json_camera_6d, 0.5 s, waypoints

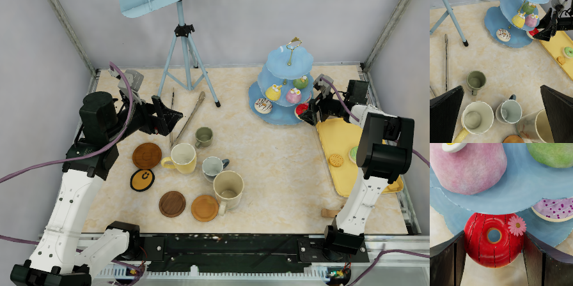R 334 -121 1082, -67 -27 69, 66 -63 41, 58. L -125 -83 771, 63 -53 56, 75 26 -60, 89. Camera 950, -4 -49 -87
{"right": {"position": [0.334, -0.121, 1.082], "rotation": [-0.323, -0.733, -0.598, 0.664, -0.626, 0.409], "gripper": 0.058}, "left": {"position": [-0.125, -0.083, 0.771], "rotation": [-0.173, -0.804, -0.569, 0.753, 0.264, -0.602], "gripper": 0.089}}

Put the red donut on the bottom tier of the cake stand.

{"right": {"position": [0.329, -0.135, 1.093], "rotation": [-0.362, -0.688, -0.629, 0.631, -0.678, 0.377], "gripper": 0.053}, "left": {"position": [-0.125, -0.083, 0.771], "rotation": [-0.172, -0.804, -0.570, 0.753, 0.265, -0.602], "gripper": 0.089}}
